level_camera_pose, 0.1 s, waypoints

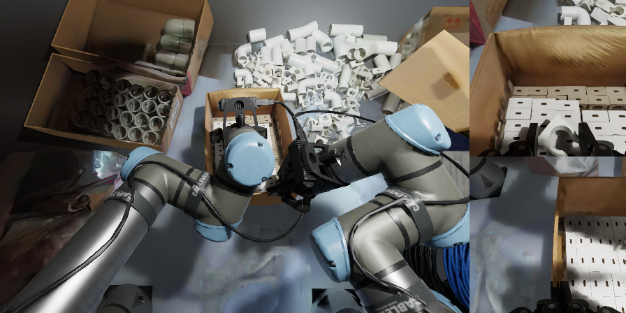R 91 568 -1, -58 77 -27, -9 27 96, 4. L 7 645 165, -5 91 41, 100 2 8, 41. Camera 771, 0 99 14, 100 0 0
R523642250442577473491527596004 L502661291495591541600502508041

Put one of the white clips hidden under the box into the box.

R523642250442577473491527596000 L502668294495591541600502508001
